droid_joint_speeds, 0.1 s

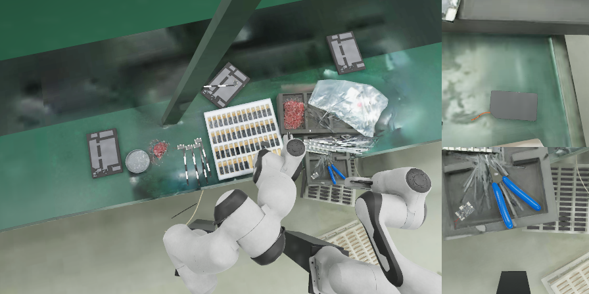R joints 0 -39 0 -158 -1 119 45, 328 -311 317, -1 -1 -100, 0 -100 1, 78. L joints -51 29 10 -124 -25 157 106, 444 -65 81, 3 -14 -99, -99 -17 0, 52. Camera 203 229 1365, 20 2 -98, 12 -99 1

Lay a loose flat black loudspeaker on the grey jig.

[0.00, 0.00, 0.00, 0.00, 0.00, 0.00, 0.00, 0.00, 0.01, 0.21, -0.08, 0.24, 0.04, 0.00, 0.00, 0.32]
